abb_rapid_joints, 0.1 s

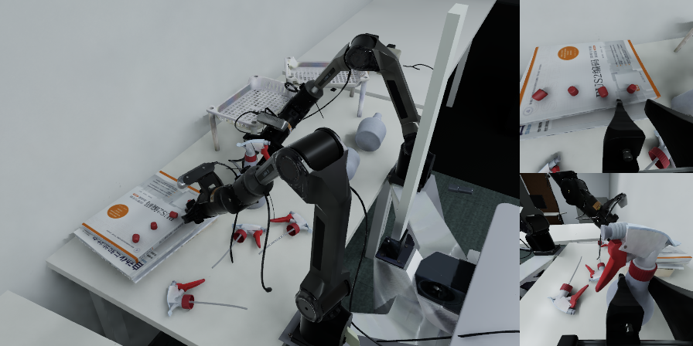R joints 15 121 -61 -86 -67 35, 341 -1 120, 5 96 -28, 100 -5 1, 35. L joints -15 94 -37 3 -12 -5, 375 190 100, 74 -18 -65, -24 -97 -2, 38. Camera -174 795 834, 41 -67 -62, -85 -52 0
T_ROB_R: MoveAbsJ [14.9,121.0,-60.6,-86.1,-66.7,34.8], vmax, fine, tool0;
T_ROB_R: g_MoveTo 35.2;
T_ROB_L: MoveAbsJ [-14.5,93.9,-36.7,3.2,-12.4,-4.8], vmax, fine, tool0;
T_ROB_L: g_MoveTo 38.2;

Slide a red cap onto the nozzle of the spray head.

T_ROB_R: g_MoveTo 0.0;
T_ROB_L: MoveAbsJ [-14.6,93.0,-37.3,4.1,-13.8,-6.3], vmax, fine, tool0;
T_ROB_L: g_MoveTo 37.4;
